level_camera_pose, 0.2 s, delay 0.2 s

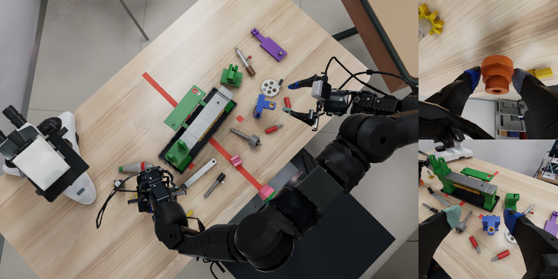R 219 1191 399, -93 32 19, 20 0 98, 61. L -145 1367 110, 5 95 -31, 99 0 16, 44. Camera 1402, 0 97 23, 100 0 0
R555798350407532519520500598061 L464842278505595469599500516044

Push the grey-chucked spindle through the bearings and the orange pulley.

R550805340412541525528503596060 L464837278504598481600498510032
